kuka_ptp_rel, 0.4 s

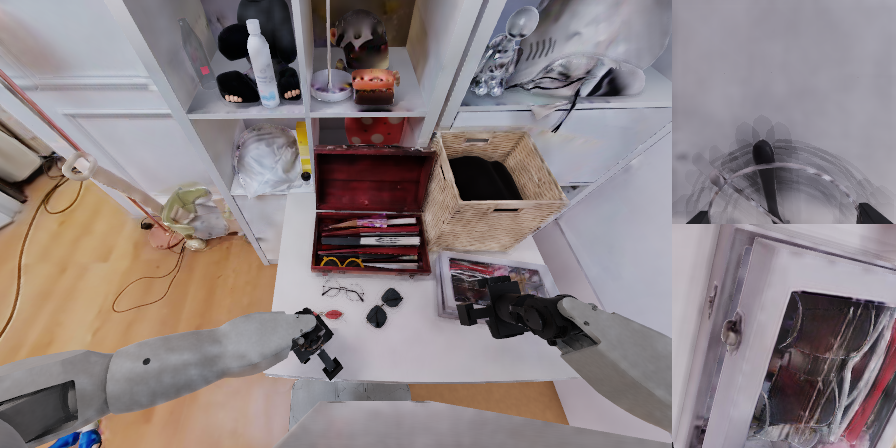R joints 30 -63 7 136 45 -36 65, 325 -302 177, 34 -2 -94, 93 14 33, 80. L joints 25 51 -81 -118 -50 22 72, 260 127 18, 0 1 -100, -65 76 1, 51. Torso joints -248. Base. Head 0 58. Camera 160 60 804, 53 0 -85, 0 -100 0

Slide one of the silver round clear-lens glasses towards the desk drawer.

R: GRIP(79.5)
L: PTP_REL {A1 -0.37, A2 0.00, A3 -0.48, A4 -0.58, A5 -0.61, A6 0.43, A7 0.00}
L: GRIP(45.7)
